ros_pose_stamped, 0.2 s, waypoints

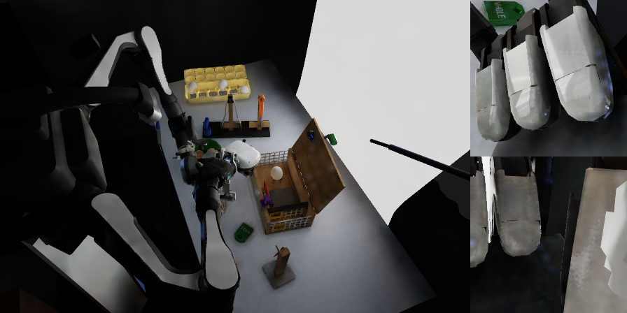R 325 -10 156, -22 58 -78, -92 -39 -3, 21, tips 34 96 68, 35 48 74, 22 72 5, 35 72 -11, 51 70 -24. L 321 5 127, 87 -40 -30, -49 -79 -37, 32, tips 37 -100 72, 37 -42 74, 19 -71 12, 34 -70 -2, 41 -78 -26. Camera 122 -570 1023, 22 56 -80, 93 -37 0
right_pose: {position: {x: 0.3248, y: -0.0105, z: 0.1561}, orientation: {x: -0.792, y: 0.515, z: 0.265, w: 0.194}}
right_gripper: {position: 0.0213}
right_thumb: {thumb_x: 0.0340, thumb_y: 0.0958, thumb_z: 0.0683}
right_index: {index_x: 0.0351, index_y: 0.0484, index_z: 0.0735}
right_middle: {middle_x: 0.0219, middle_y: 0.0721, middle_z: 0.0046}
right_ring: {ring_x: 0.0349, ring_y: 0.0722, ring_z: -0.0107}
right_little: {little_x: 0.0506, little_y: 0.0698, little_z: -0.0236}
left_pose: {position: {x: 0.3207, y: 0.0054, z: 0.1265}, orientation: {x: 0.737, y: -0.326, z: 0.592, w: 0.009}}
left_gripper: {position: 0.0323}
left_thumb: {thumb_x: 0.0367, thumb_y: -0.1001, thumb_z: 0.0723}
left_index: {index_x: 0.0370, index_y: -0.0415, index_z: 0.0738}
left_middle: {middle_x: 0.0194, middle_y: -0.0706, middle_z: 0.0119}
left_ring: {ring_x: 0.0343, ring_y: -0.0702, ring_z: -0.0023}
left_little: {little_x: 0.0410, little_y: -0.0781, little_z: -0.0263}

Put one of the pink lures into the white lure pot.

right_pose: {position: {x: 0.3233, y: -0.0142, z: 0.1561}, orientation: {x: -0.792, y: 0.514, z: 0.265, w: 0.194}}
right_gripper: {position: 0.0299}
right_thumb: {thumb_x: 0.0340, thumb_y: 0.0963, thumb_z: 0.0684}
right_ring: {ring_x: 0.0349, ring_y: 0.0721, ring_z: -0.0108}
left_pose: {position: {x: 0.3202, y: 0.0051, z: 0.1275}, orientation: {x: 0.738, y: -0.325, z: 0.591, w: 0.009}}
left_gripper: {position: 0.0145}
left_thumb: {thumb_x: 0.0366, thumb_y: -0.1006, thumb_z: 0.0724}
left_index: {index_x: 0.0370, index_y: -0.0414, index_z: 0.0739}
